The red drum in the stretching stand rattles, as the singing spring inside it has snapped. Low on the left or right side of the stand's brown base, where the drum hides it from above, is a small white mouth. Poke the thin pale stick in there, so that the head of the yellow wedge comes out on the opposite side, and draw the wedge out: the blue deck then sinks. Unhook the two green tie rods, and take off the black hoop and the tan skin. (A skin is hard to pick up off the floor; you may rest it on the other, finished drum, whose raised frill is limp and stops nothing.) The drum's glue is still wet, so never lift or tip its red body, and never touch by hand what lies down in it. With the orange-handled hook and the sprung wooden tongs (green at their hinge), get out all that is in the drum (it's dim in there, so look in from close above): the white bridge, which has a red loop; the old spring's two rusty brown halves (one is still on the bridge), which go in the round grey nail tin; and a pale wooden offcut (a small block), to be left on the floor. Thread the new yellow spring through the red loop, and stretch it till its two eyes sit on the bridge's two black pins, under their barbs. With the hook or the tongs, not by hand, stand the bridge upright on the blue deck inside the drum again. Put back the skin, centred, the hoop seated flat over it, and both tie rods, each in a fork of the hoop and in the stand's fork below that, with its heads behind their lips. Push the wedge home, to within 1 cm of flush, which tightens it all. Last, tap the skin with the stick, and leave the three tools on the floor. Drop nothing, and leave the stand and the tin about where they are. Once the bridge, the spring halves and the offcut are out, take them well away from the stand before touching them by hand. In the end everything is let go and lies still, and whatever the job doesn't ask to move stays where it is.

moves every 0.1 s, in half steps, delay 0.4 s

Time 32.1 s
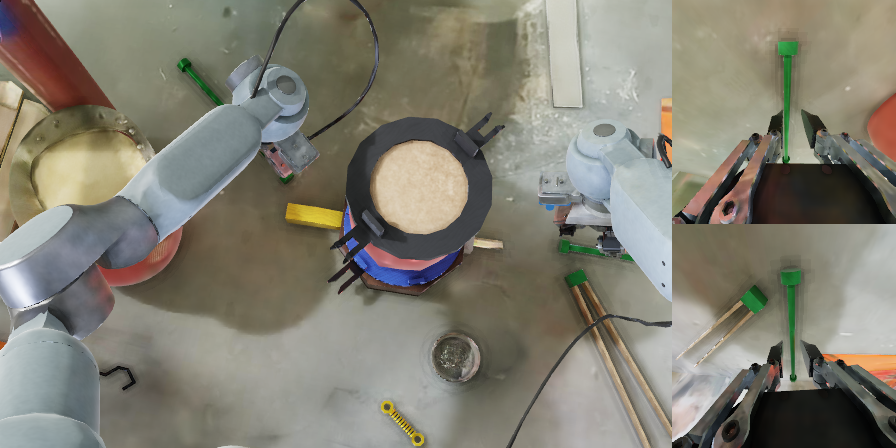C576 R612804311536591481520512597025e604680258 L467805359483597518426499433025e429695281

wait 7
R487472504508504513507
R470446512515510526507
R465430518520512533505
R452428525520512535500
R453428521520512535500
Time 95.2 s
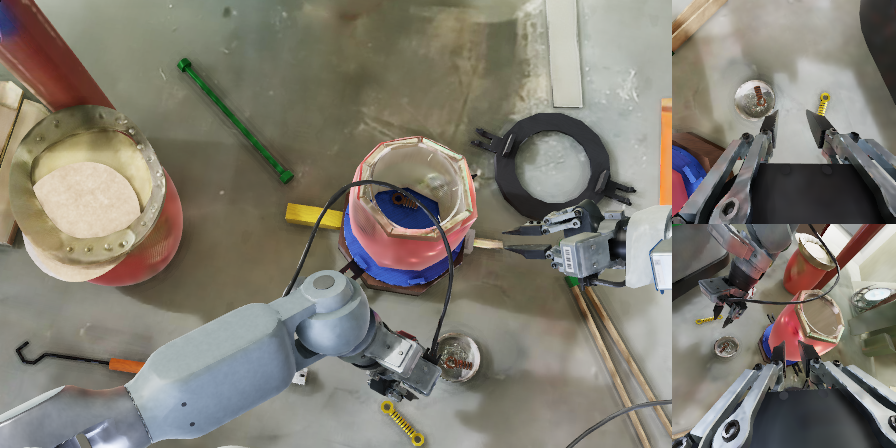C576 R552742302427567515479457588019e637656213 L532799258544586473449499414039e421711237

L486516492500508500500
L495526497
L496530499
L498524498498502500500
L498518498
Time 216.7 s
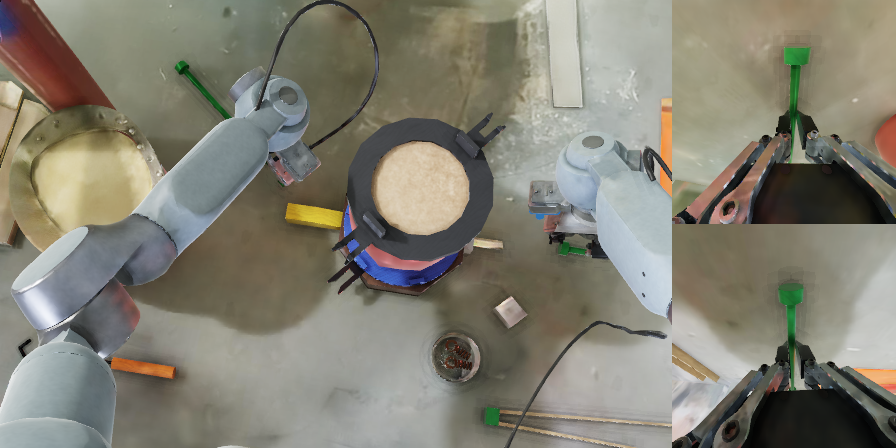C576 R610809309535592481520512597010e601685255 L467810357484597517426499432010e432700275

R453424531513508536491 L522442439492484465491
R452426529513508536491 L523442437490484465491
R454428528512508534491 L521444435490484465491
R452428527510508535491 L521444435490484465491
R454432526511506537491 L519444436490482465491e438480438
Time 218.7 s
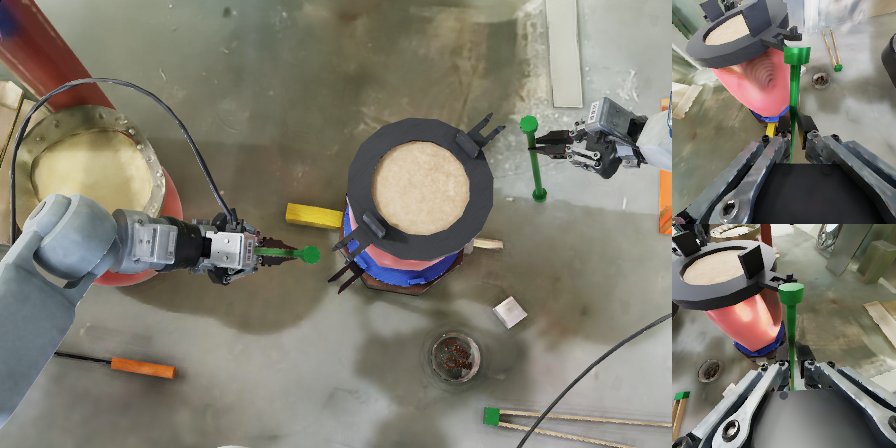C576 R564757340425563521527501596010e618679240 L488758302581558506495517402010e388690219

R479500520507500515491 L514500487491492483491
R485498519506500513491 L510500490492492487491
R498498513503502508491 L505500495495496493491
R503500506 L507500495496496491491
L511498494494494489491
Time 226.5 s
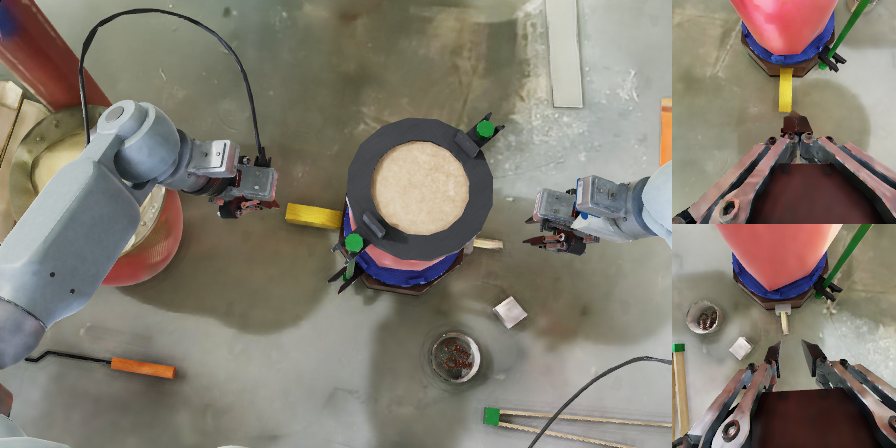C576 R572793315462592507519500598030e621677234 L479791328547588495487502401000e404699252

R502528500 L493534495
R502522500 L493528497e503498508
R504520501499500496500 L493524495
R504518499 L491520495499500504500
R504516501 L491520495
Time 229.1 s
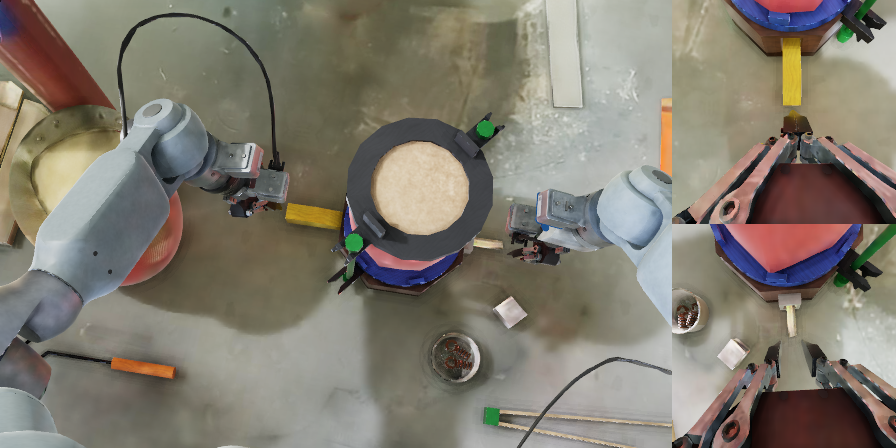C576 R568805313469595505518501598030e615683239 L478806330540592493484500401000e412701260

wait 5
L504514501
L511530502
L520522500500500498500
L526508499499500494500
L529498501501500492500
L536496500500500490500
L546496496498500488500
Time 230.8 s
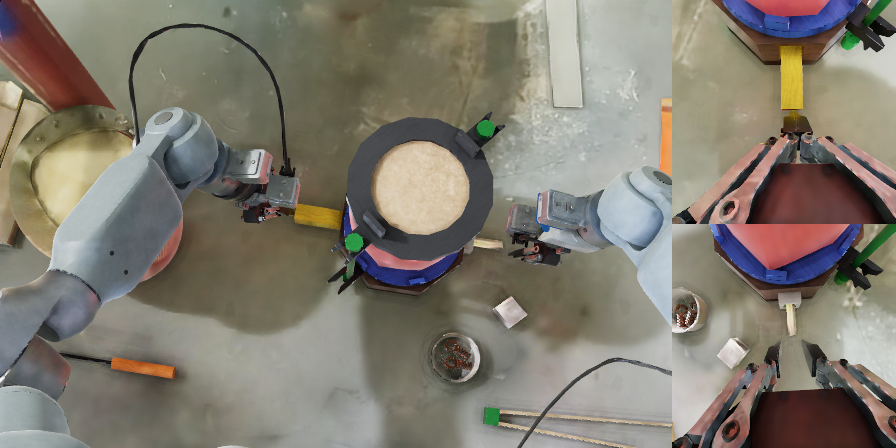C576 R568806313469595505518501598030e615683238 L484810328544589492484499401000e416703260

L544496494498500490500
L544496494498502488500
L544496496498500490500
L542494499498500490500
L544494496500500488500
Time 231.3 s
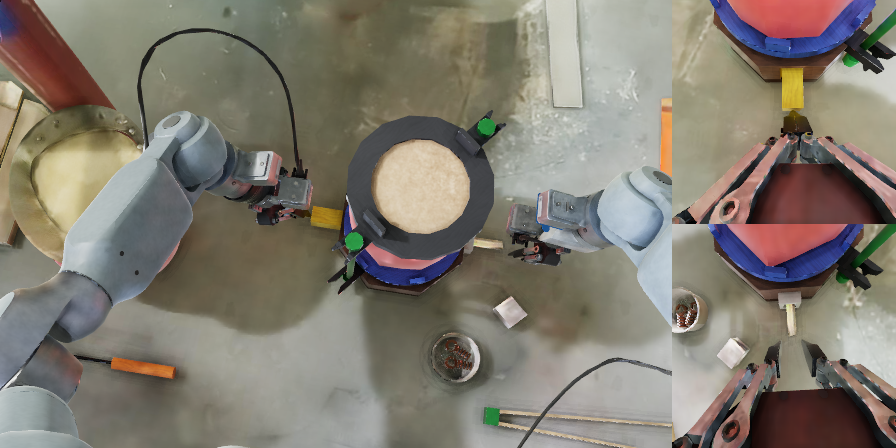C576 R568806313469595505518501598030e615683238 L491810328550586492485499401000e419704260

L542494497500500490500
L542494497498500490500
L544494494498500488500
L528496499501500492500
L514496501
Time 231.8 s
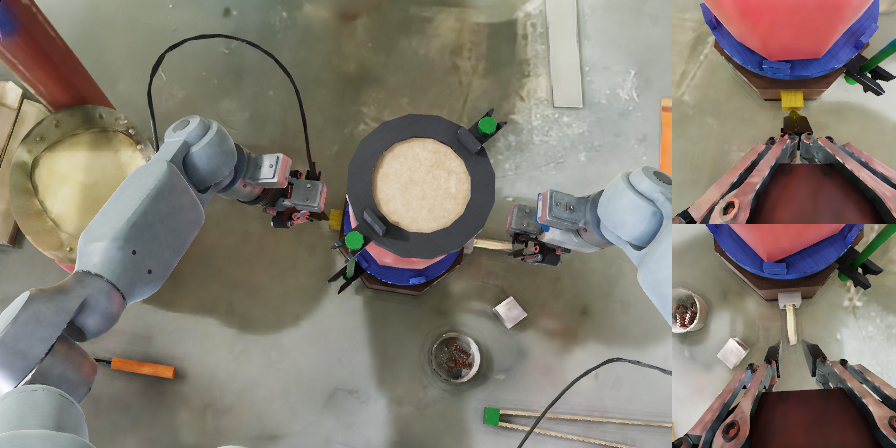C576 R568806313469595505518501598030e615683238 L498810326555583490484499401000e423705261

L513496502
L513496502
L485496505501500506500
L463494509502500512500
L461496509502500510500
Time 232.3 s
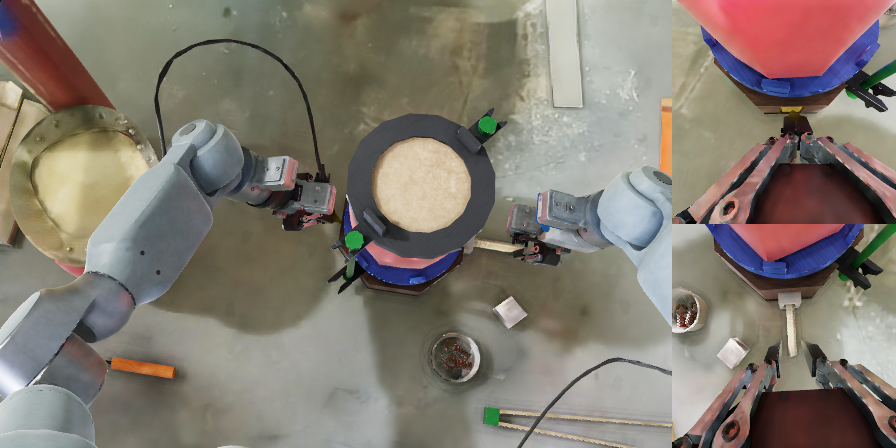C576 R568806313469595505518501598030e615683238 L503810325559580490484499401000e424706260

L455470508502500514500
L443442508504500522500
L466450512506502513500
L503476504
L507500495
hold
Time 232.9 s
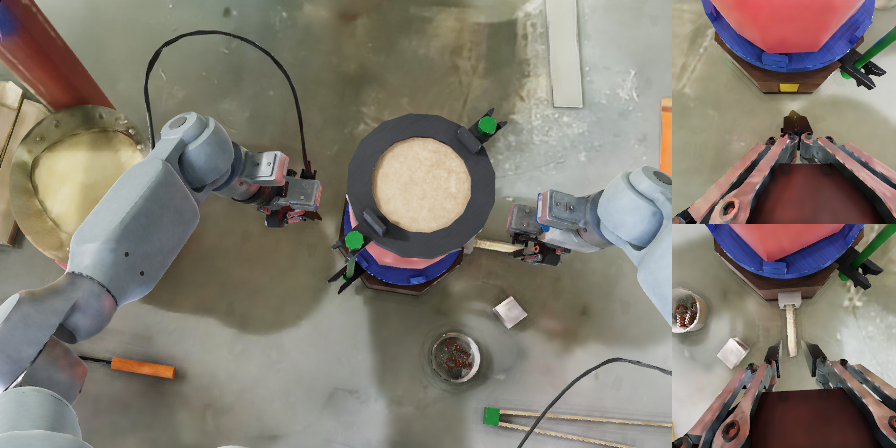C576 R568806313469595505518501598030e615683238 L492807327549586491485498401000e419704260

hold
hold
R500512502 L495472495500500500540
R502526502500498500500 L485444486500500500540
R498534500 L481426487502500498540
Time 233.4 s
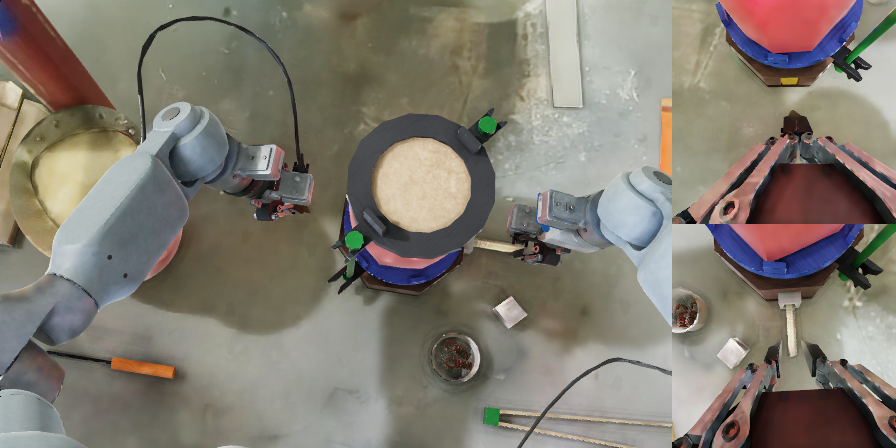C576 R568806313469595505518501598030e615683239 L490802328546588492484499401000e414702258

R500536500500496500500 L483424487502500498533
R500524500 L485424486502500498521
R502514500 L485424486502502498512
R500504502500500500470 L483426485
R496502501500500500470 L483426487
R509494496499502494480 L483426487e449458499
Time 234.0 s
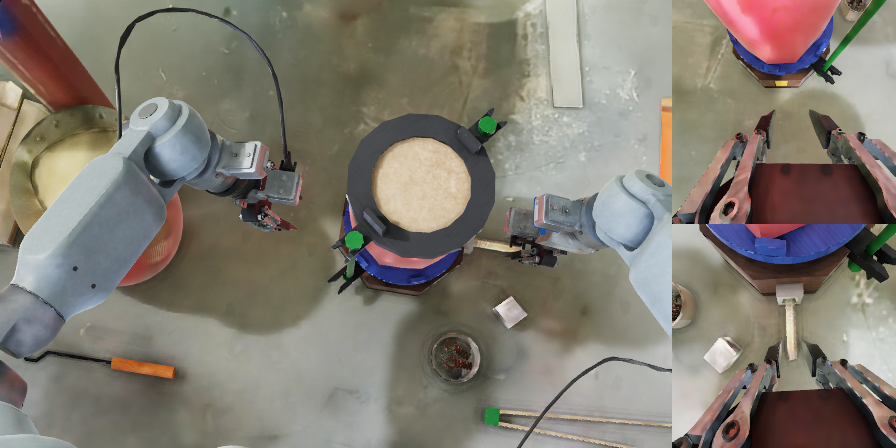C576 R569812314469595504516501599030e612685241 L486789324546588492485499401052e405699255

R523488494498504486488 L483426485e447452501
R535488492498502490488 L488456492
R532492494499500496488 L502482498
R537496493 L504496499
R538498495 Le492486510
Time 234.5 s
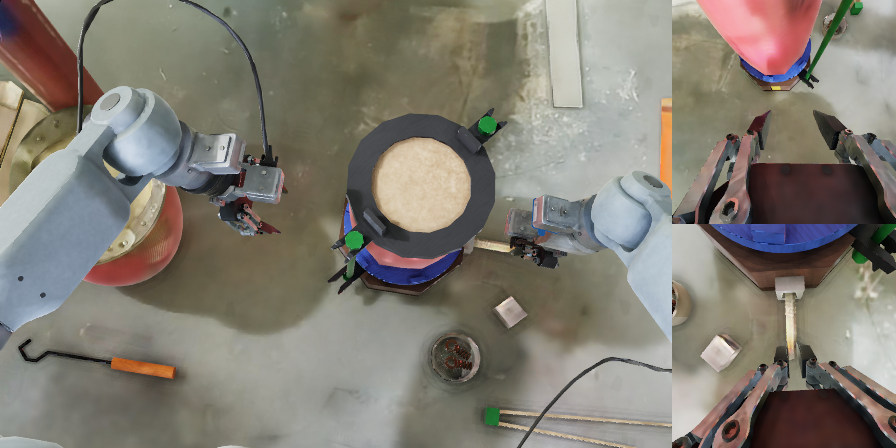C576 R571813313473596504518501598013e612685241 L481771320547588492484499401059e395692252

R540498495 Le490484512
R540498495
R538498497
R538498497
R538496497
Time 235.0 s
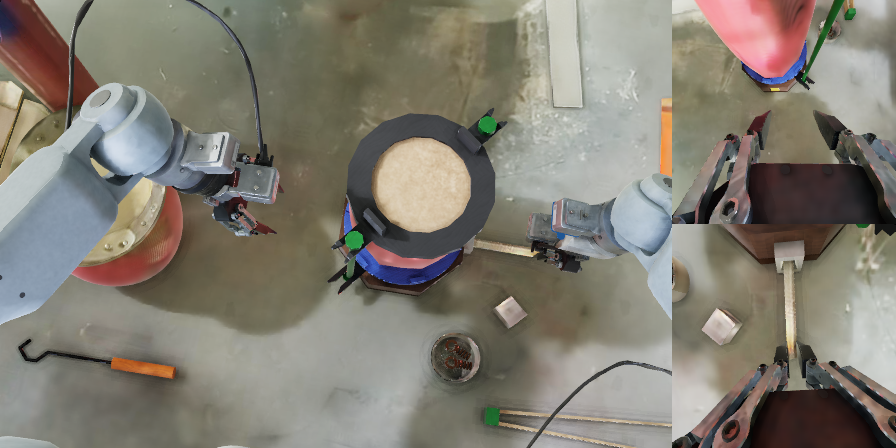C576 R580812311476597503518501598013e615683239 L480767319547588492484499401059e391688253

R540496497 Le491488508
R529468501502500502490 Le492486510
R517438503
R506436509504498501490
R491436518508494501490
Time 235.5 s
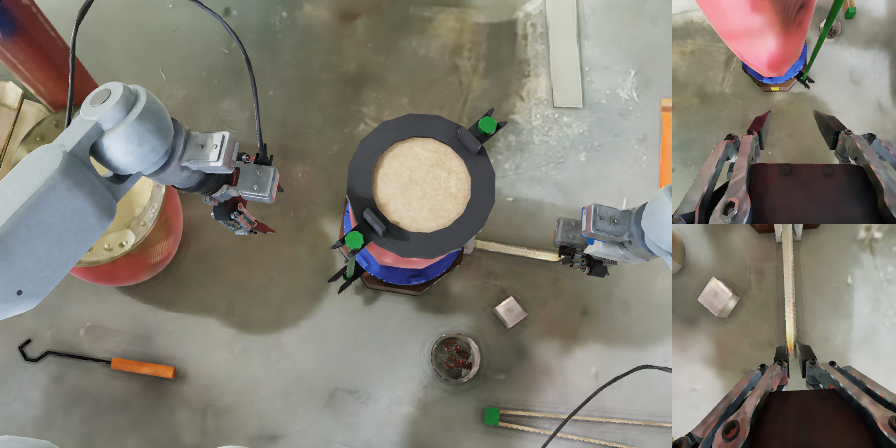C576 R590812309476597503518501598013e618681237 L480767319547588492484500401059e390686254

R491432520510492498490
R494420525512492498490
R491440520510494498490
R491442518510494498490
R491434518510492498490 Le493490507
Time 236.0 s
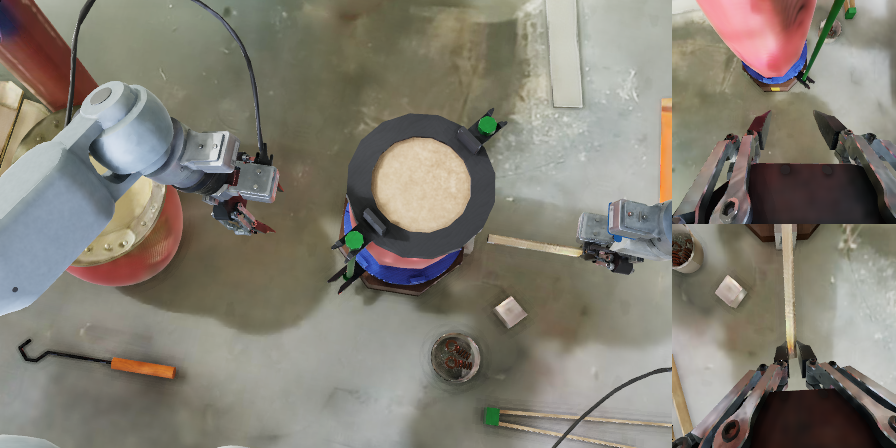C576 R595800310477597506517498599013e624674232 L480767319547588492484500401059e389685255

R496422525512492498490 Le493488507
R493442519510494500490
R493442518510494498490
R495434519510492498490
R494420525512490498490
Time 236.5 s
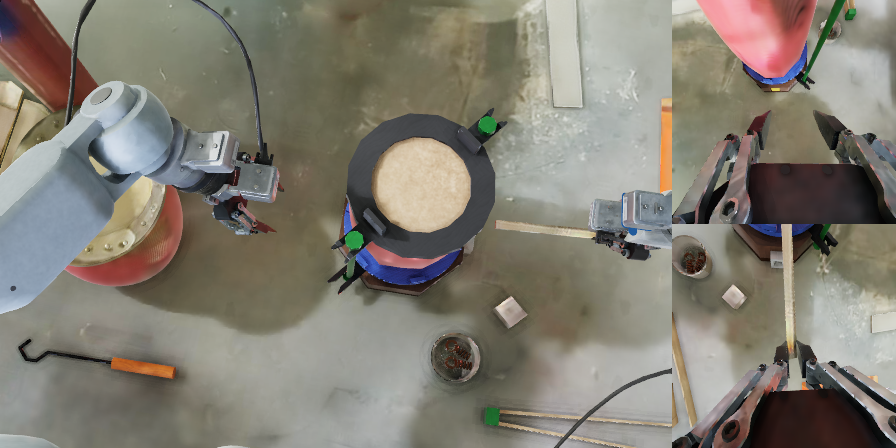C576 R595784314479597513511489599013e630666227 L480767319547588492484500401059e389684255

R495442519510494498490
R493442518510494498490
R495434517510492498490
R498420525512492498490
R495442519510494498490
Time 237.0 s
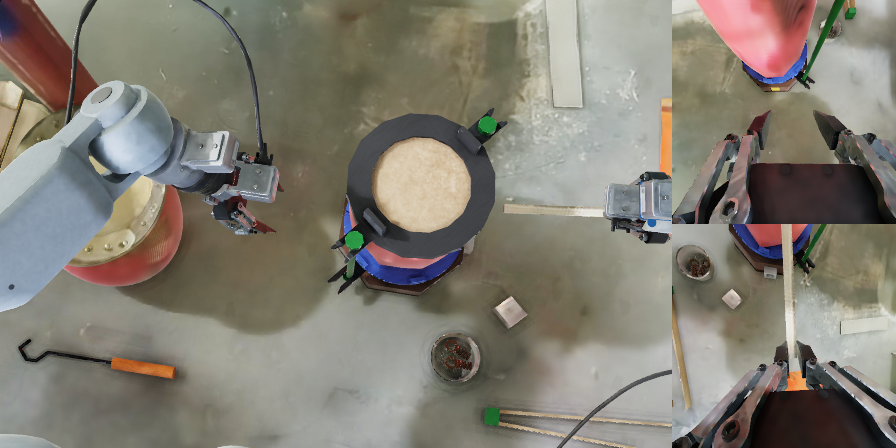C576 R595768318480596520505481598013e634660224 L480767319547588492484500401059e388683256

R495444517510492498490
R495434517510492498490
R498420525512492498490
R495442519510494498490
R491444516511492496490 Le495492505
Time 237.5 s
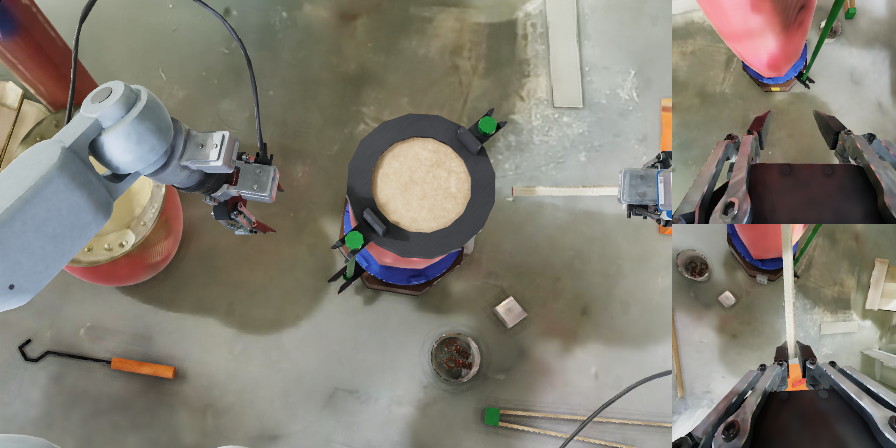C576 R595754322481595526500473596013e636654220 L480767319547588492484500401059e388683256

R482436515513490496490 Le495490505
R479426520516490497490
R460442515517488495490
R441454512521486494490
R434464508518486497490
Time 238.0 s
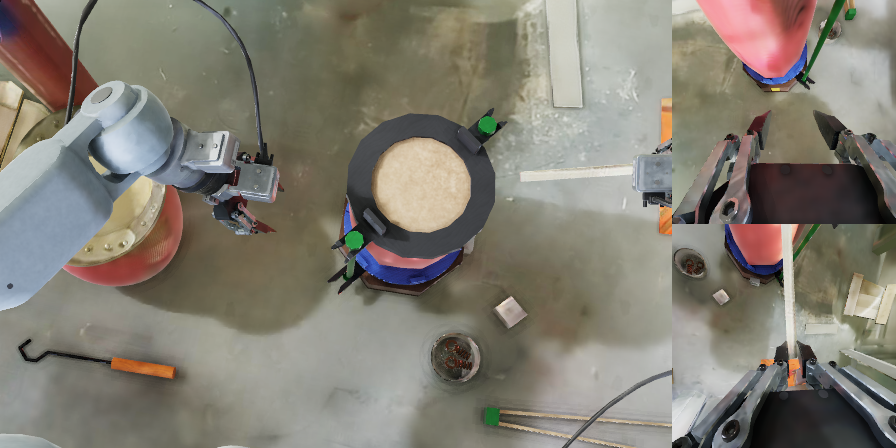C576 R595740326482593533493465593013e638650218 L480767319547588492484500401059e388683256

R433476502515486495490
R427482503519486495490
R416486497520486496490
R434492494512488498490
R444492496510490498490e495520505
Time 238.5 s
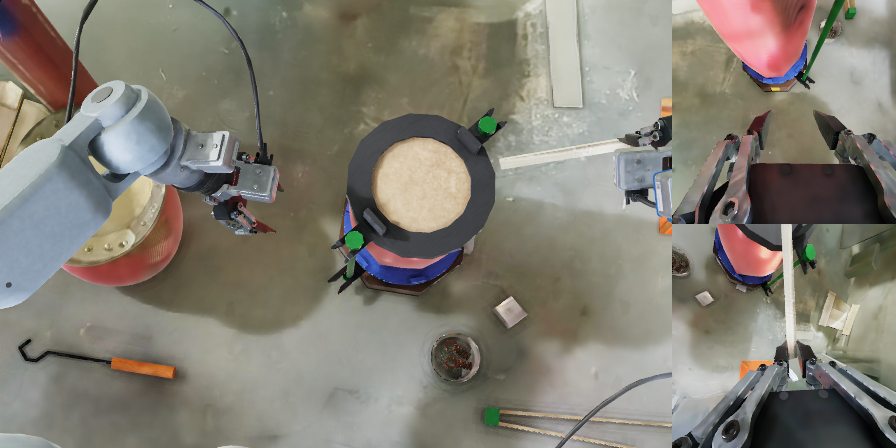C576 R585728330483587546483451586013e639648215 L480767319547588492484500401059e388682256

R453492500512492498490e495520505
R453492498510492498490
R461492499508494499490
R467494500506494499490
R473498499504494499490
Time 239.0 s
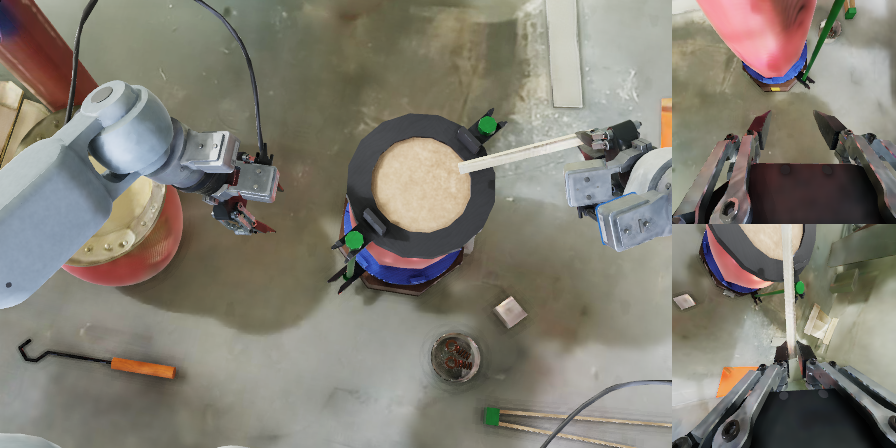C576 R571725330482581556473441576013e638650216 L480767319547588492484500401059e388682256

R478498500504496499490
R480496500504498499490
R479496498504496499490
R479496498504496499490
R484498499
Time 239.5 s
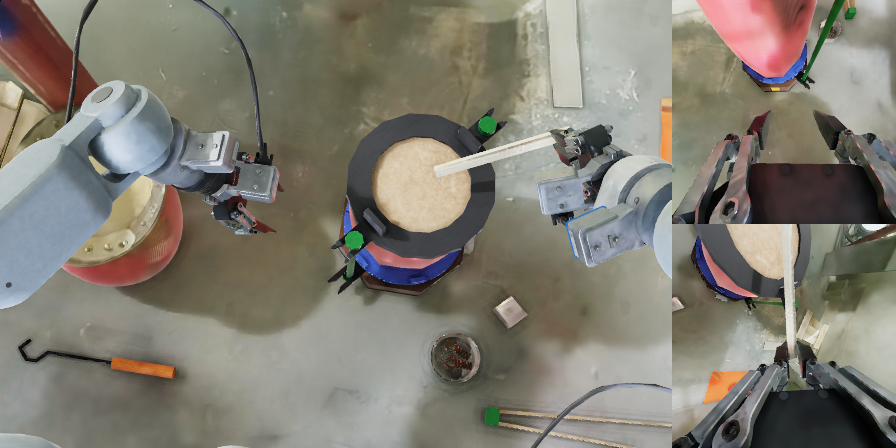C576 R564724331481578560469437571013e638652217 L480767319547588492484500401059e388682256

R487498498
R494500499
R496500499
R496500499
R496500499
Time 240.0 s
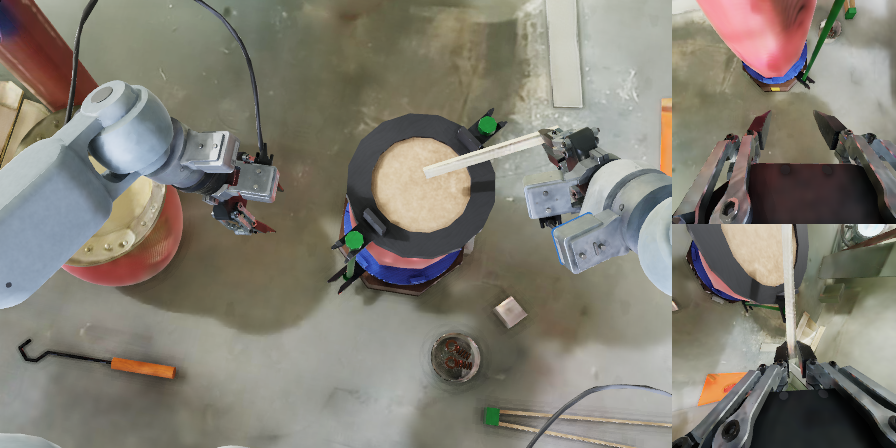C576 R561723331480576561467436569013e637653218 L480767319547588492484500401059e388682256

R496500499
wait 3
R500516500
R500532500
R502544500
R502544500
R504544499
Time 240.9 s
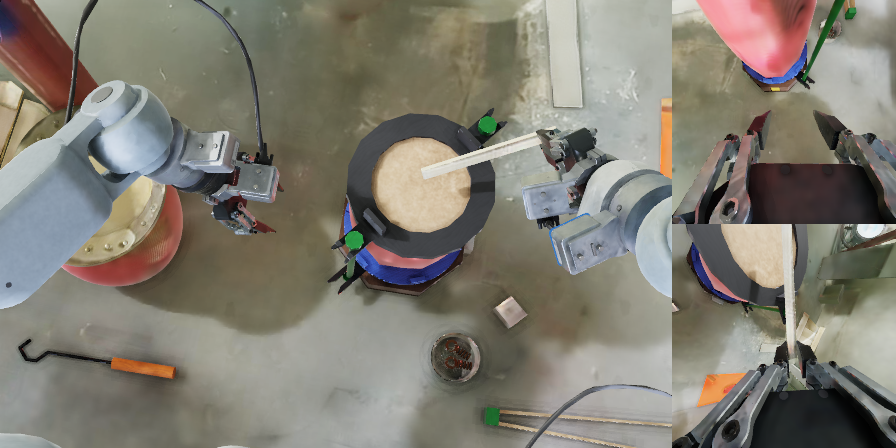C576 R560723331480576562467436569013e637654218 L480767319547588492484500401059e388682256

R504544499
R504526499
R502514498
R499458496
R501410496
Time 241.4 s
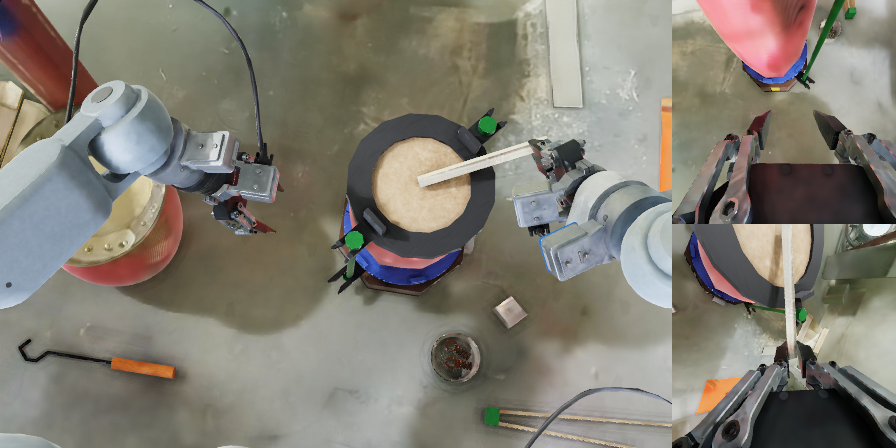C576 R560733331480576562467435569013e636656219 L480767319547588492484500401059e388682256

R501420506
R499464508
hold
hold
hold
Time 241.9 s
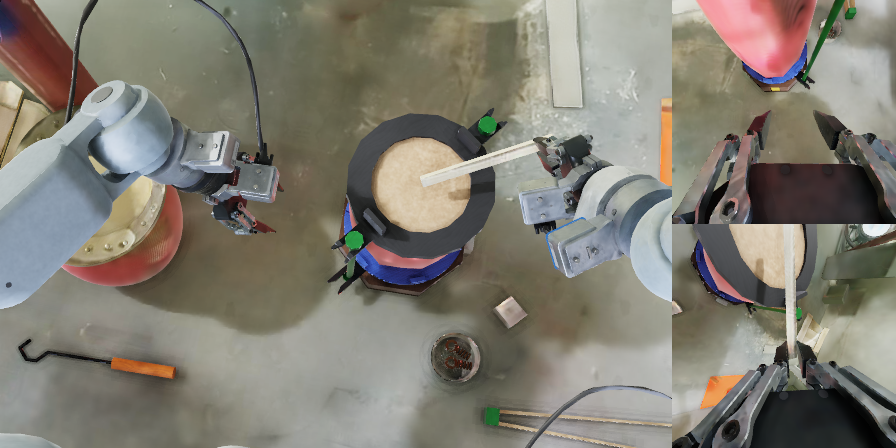C576 R560725330480577561467436569013e637654218 L480767319547588492484500401059e388682256

hold
R532502498486506500490
R562506495472514501490
R554496509484512499490
R552496509482512501490
R562504497470514503490
R554496509482512501490
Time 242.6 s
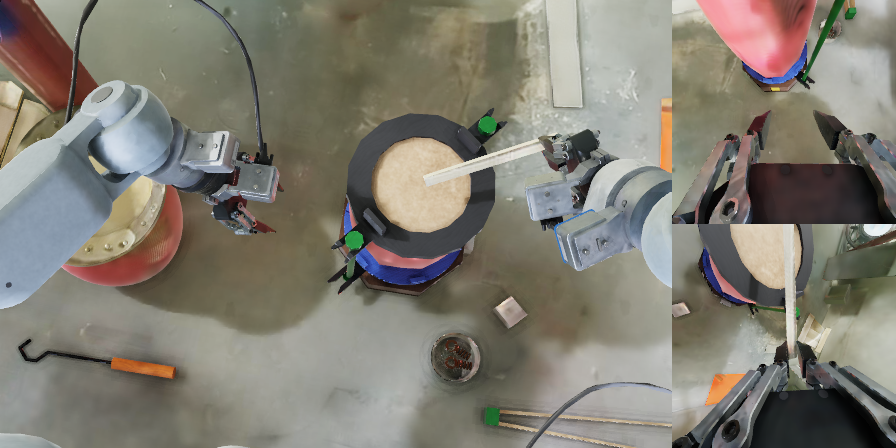C576 R563724329481581555469441575013e637653219 L480767319547588492484500401059e388682256

R552502507482512501490
R558512496472512503490
R573520501472516501490
R571532500474518501490
R557550490476516502490
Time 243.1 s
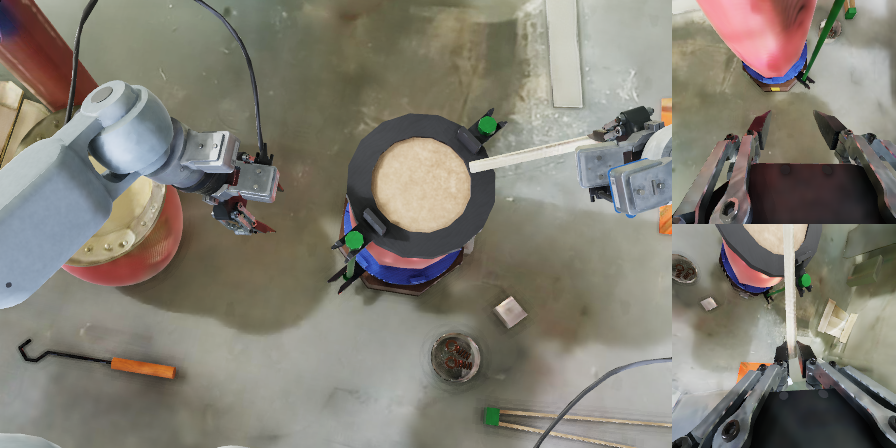C576 R576725328485590540478457588013e637651222 L480767319547588492484500401059e388682256

R550558487480514504490
R534544488488510502490
R526548487490510502490
R524560486490510502490e499500504
R525566483490508502490e499502504
